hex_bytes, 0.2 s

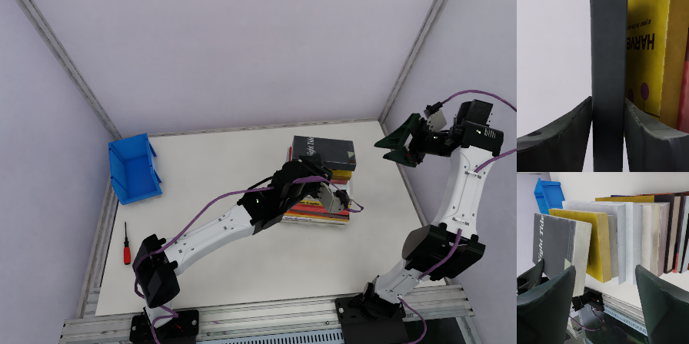R 332 635 482, -58 54 61, 62 78 -11, 56. L 147 646 450, 72 21 66, -5 97 -25, 25. Camera 976, -2 84 54, 100 2 0

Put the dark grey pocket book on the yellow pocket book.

8008008008008008005AA7F18628118098037FEFFF
